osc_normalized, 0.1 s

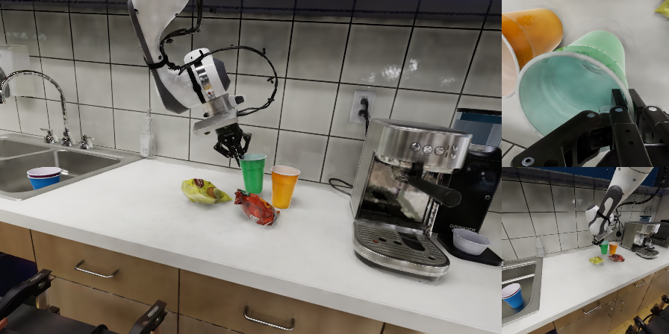R 721 -103 116, 18 -41 -89, 3 91 -41, 8. Camera -29 -272 329, 94 17 -28, 21 -97 10

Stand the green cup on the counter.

[-0.002, 0.002, 0.005, 0.004, 0.000, -0.003, 0.83]
